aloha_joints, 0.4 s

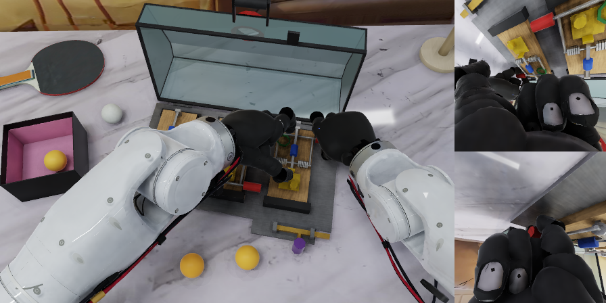R joints -66 -57 36 -71 -49 7 -3, 548 -152 19, 22 27 -94, -97 16 -18, 8, tips -48 -120 187, -38 -135 193, -50 -116 104, -25 -109 113, -14 -107 107. L joints 67 -74 -46 -84 48 4 -29, 478 -58 98, -13 -62 -77, 99 -9 -10, 68, tips -42 96 214, -27 176 219, -23 116 122, -2 109 119, 11 106 111. Camera 158 -5 698, 47 4 -88, 2 -100 -4
[1.164, -1.287, -0.806, -1.467, 0.846, 0.074, -0.498, 0.72, -0.042, 0.096, 0.214, -0.027, 0.176, 0.219, -0.023, 0.116, 0.122, -0.002, 0.109, 0.119, 0.011, 0.106, 0.111, -1.147, -1.000, 0.636, -1.236, -0.853, 0.131, -0.055, 0.09, -0.048, -0.120, 0.187, -0.038, -0.135, 0.193, -0.050, -0.116, 0.104, -0.025, -0.109, 0.113, -0.014, -0.107, 0.107]

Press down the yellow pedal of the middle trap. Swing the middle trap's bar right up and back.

[1.072, -1.213, -0.736, -1.461, 0.980, -0.080, -0.412, 0.62, -0.038, 0.100, 0.214, -0.022, 0.169, 0.218, -0.023, 0.116, 0.122, -0.002, 0.109, 0.119, 0.011, 0.106, 0.111, -1.147, -0.989, 0.642, -1.265, -0.850, 0.143, -0.029, 0.30, -0.054, -0.114, 0.190, -0.043, -0.145, 0.199, -0.050, -0.116, 0.104, -0.025, -0.109, 0.113, -0.014, -0.107, 0.107]
